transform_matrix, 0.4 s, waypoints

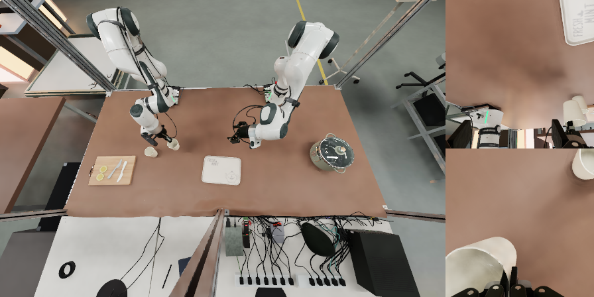R 484 -376 182, 6 7 -100, -60 -79 -9, 5. L 477 71 288, -31 -67 -68, 91 -42 0, 89. Camera 870 42 1068, -34 -3 -94, 0 100 -3
right matrix: 0.794 -0.605 0.059 0.484 -0.608 -0.791 0.073 -0.376 0.002 -0.094 -0.996 0.182; gripper: 0.005
left matrix: 0.289 0.906 -0.309 0.477 0.611 -0.423 -0.669 0.071 -0.737 0.004 -0.676 0.288; gripper: 0.089

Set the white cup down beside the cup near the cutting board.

right matrix: 0.756 -0.650 0.078 0.496 -0.655 -0.750 0.092 -0.463 -0.001 -0.121 -0.993 0.172; gripper: 0.000
left matrix: 0.282 0.907 -0.312 0.480 0.618 -0.421 -0.664 0.075 -0.734 -0.006 -0.679 0.282
